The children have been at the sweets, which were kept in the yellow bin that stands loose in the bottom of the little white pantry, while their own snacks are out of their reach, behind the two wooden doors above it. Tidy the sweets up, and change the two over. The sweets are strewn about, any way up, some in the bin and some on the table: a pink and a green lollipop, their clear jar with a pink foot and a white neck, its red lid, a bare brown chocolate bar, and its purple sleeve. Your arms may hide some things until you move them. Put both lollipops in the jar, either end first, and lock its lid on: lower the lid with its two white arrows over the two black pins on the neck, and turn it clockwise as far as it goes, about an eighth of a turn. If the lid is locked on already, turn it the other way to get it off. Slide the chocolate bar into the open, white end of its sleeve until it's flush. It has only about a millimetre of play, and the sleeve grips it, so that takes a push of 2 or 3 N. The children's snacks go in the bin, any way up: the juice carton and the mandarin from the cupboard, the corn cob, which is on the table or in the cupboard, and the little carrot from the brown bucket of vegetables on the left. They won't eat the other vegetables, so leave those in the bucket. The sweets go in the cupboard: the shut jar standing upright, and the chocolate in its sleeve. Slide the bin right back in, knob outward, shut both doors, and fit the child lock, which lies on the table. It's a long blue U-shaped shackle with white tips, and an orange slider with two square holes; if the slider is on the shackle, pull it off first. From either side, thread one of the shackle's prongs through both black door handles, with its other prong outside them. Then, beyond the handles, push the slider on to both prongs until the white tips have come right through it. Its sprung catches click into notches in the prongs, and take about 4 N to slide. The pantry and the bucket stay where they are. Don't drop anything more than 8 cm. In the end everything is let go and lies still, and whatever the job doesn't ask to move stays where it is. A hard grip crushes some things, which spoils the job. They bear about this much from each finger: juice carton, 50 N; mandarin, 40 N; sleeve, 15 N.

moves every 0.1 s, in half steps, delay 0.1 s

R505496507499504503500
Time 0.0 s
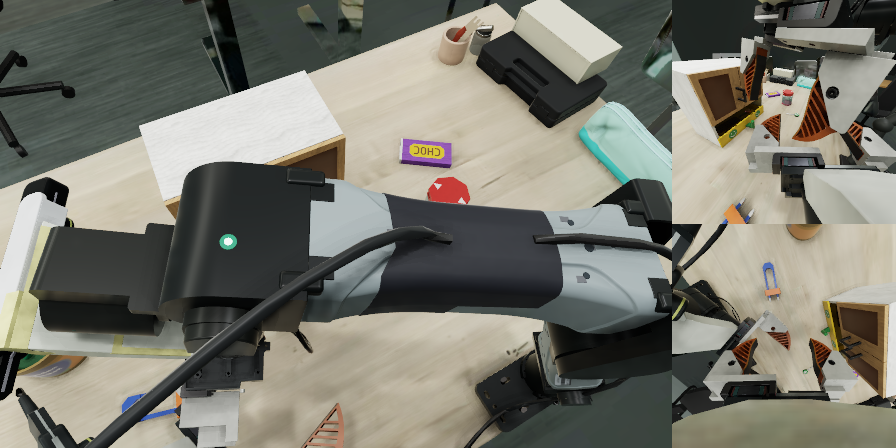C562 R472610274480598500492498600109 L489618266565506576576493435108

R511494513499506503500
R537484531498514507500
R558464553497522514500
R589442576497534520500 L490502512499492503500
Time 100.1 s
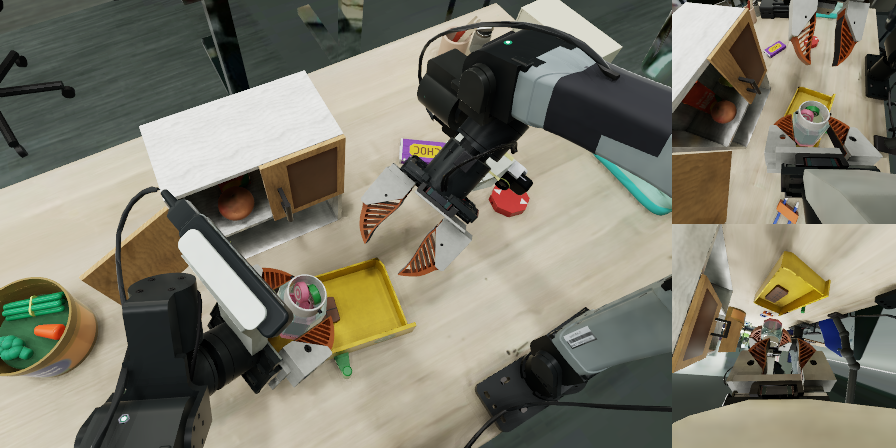C562 R525624308447573457580526446060 L491630290555561557567508426063

R647568612575438473509
R651562611569436468507
R654558612564432466509
R656552613562430465506
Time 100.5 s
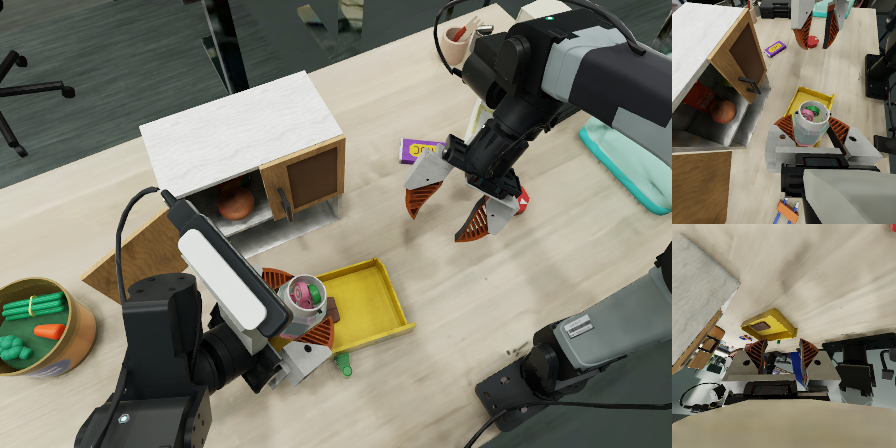C562 R543633322464588469592529474071 L491630290555561557567508426063

R656546613557430462509
R659542610550430461507
R653538604543436459508
R647536600539440460506
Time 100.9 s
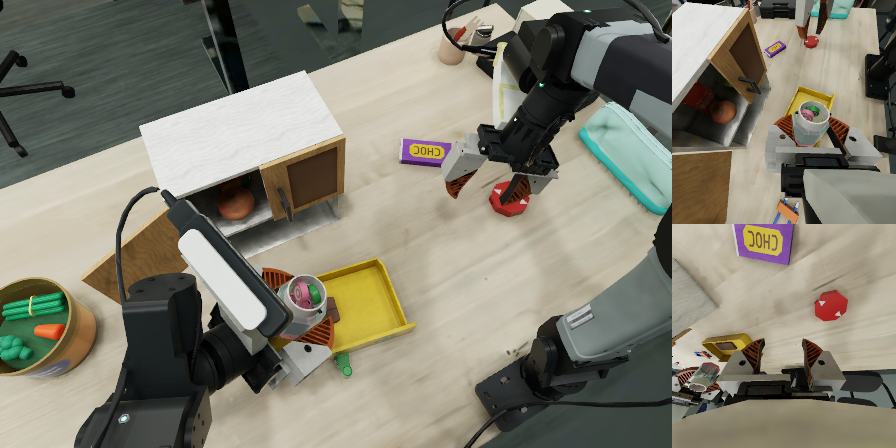C562 R566641342485598490598516513082 L491630290555561557567508426063

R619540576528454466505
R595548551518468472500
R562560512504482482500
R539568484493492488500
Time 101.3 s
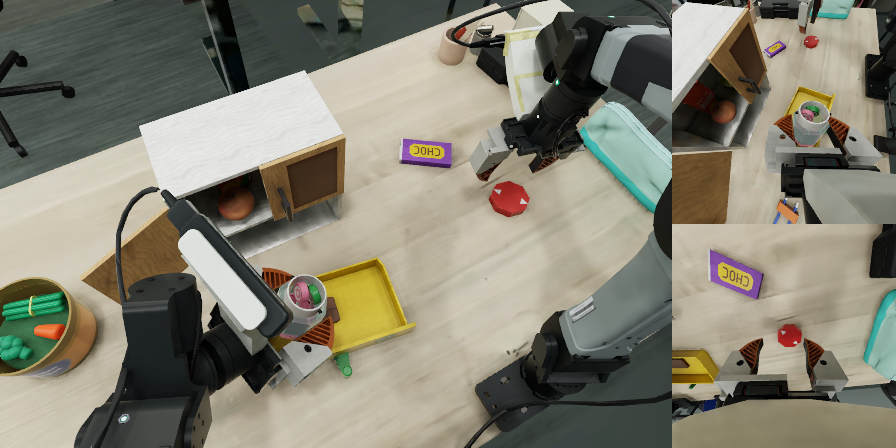C562 R577647352495600502596504528085 L491630290555561557567508426063

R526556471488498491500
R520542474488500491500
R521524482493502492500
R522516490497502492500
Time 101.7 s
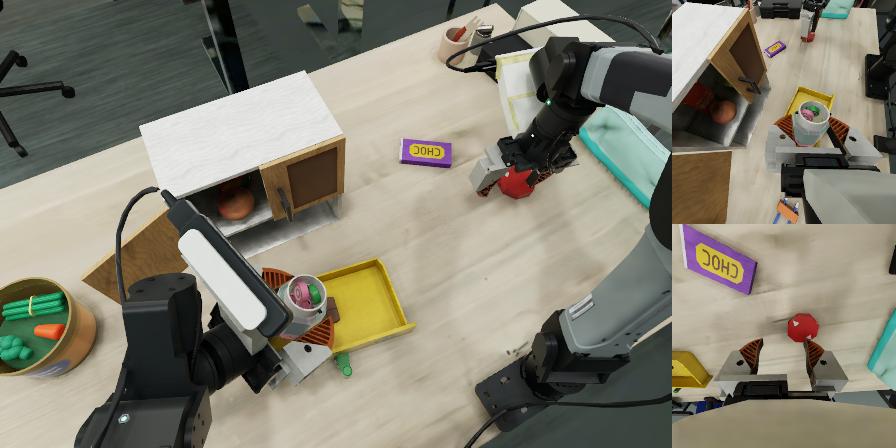C562 R577654349496600496595505530085 L491630290555561557567508426063

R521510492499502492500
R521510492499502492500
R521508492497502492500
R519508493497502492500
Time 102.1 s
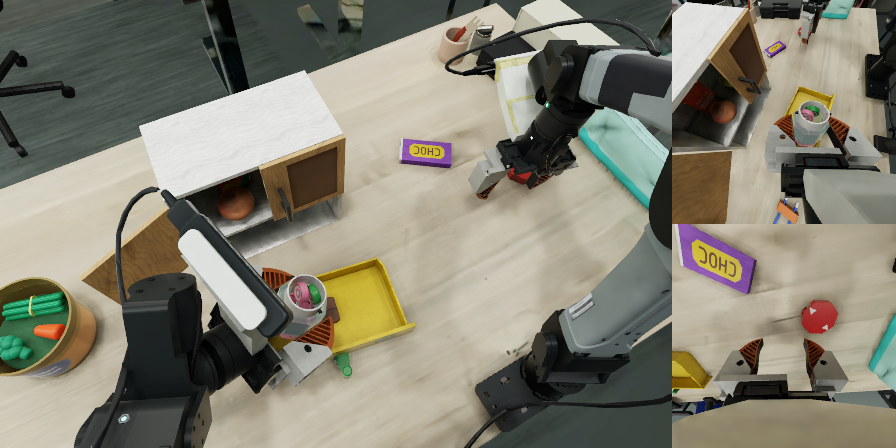C562 R578654349496600496595505530085 L491630290555561557567508426063

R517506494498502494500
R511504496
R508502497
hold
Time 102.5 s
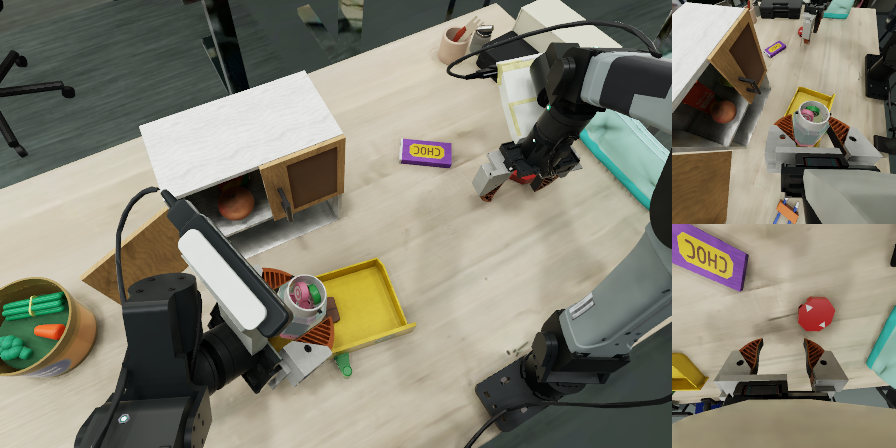C562 R580655348499600496596502529085 L491630290555561557567508426063

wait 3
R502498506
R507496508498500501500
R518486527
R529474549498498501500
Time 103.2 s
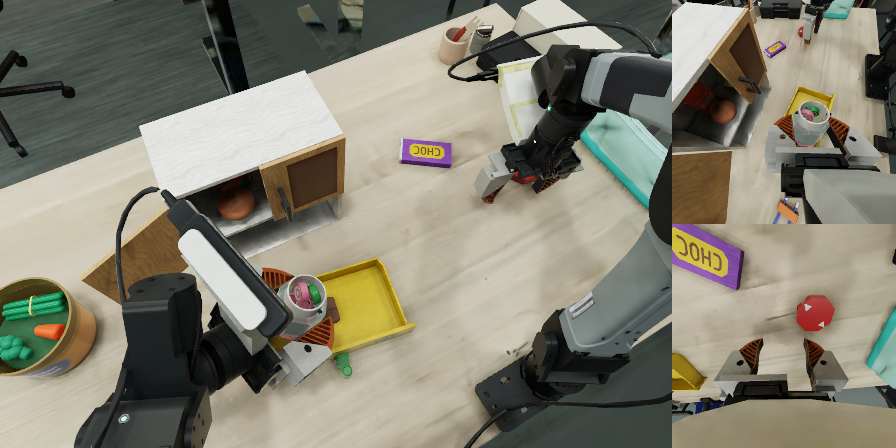C562 R581656347499600492596504529085 L491630290555561557567508426063

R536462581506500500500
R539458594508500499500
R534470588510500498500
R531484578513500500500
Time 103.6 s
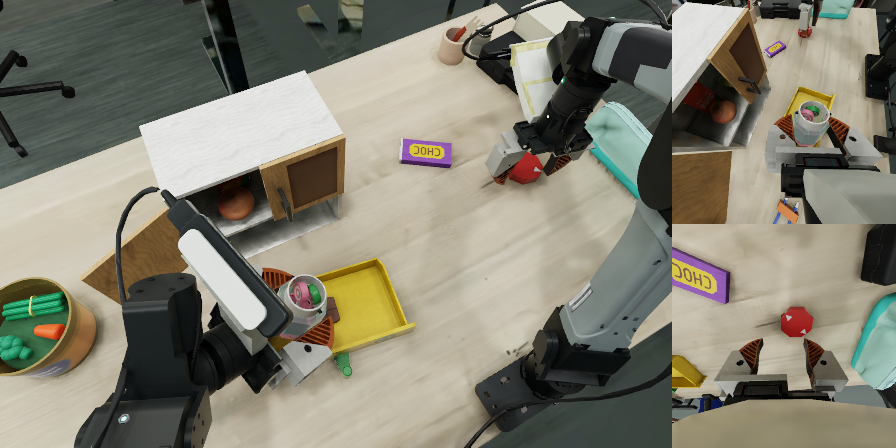C562 R588652360499600493596503527085 L491630290555561557567508426063

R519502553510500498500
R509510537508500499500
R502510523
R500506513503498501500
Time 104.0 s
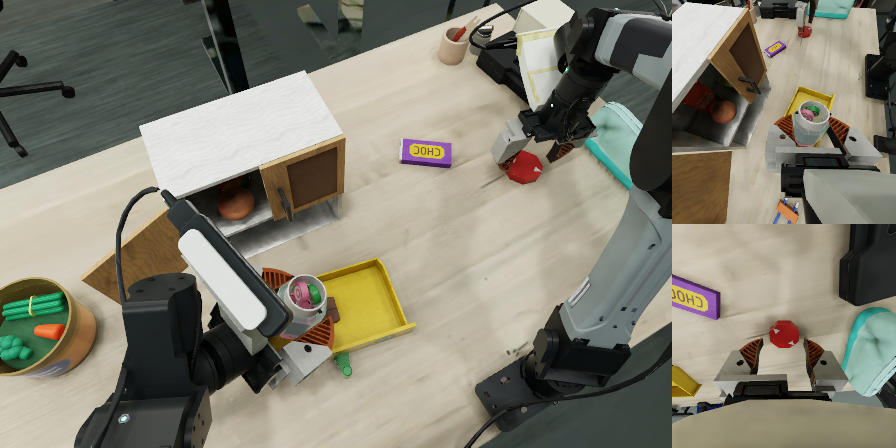C562 R590655364499600495596502527085 L491630290555561557567508426063

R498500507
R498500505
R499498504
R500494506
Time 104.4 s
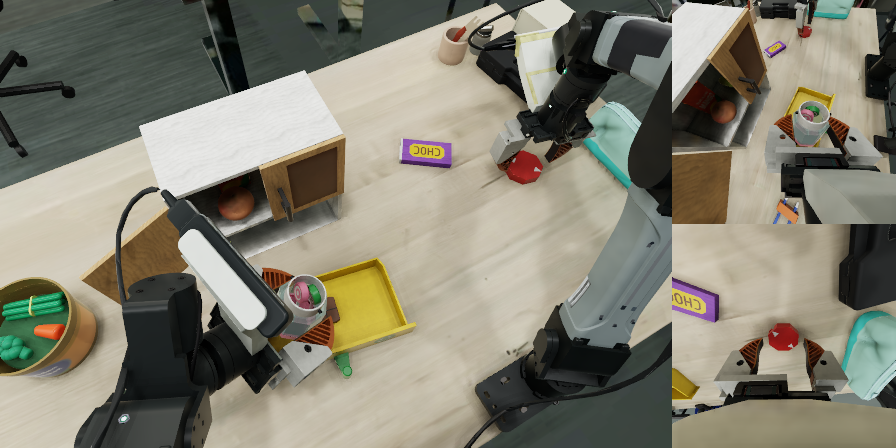C562 R590656364499600495596502528085 L491630290555561557567508426063

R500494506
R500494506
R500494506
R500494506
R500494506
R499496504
